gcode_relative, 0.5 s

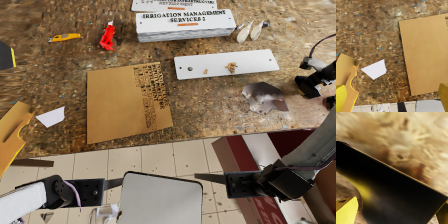R 364 -633 15, -3 1 -100, 48 -88 -3, 77. L 274 359 315, 48 0 -88, 0 -100 1, 94. Camera 52 3 564, 37 -4 -93, -5 -100 2

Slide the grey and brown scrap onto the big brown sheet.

T1 G91 G1 X0.6 Y0.4 Z1.1 A0.0 B-0.5 C0.0 S94.4
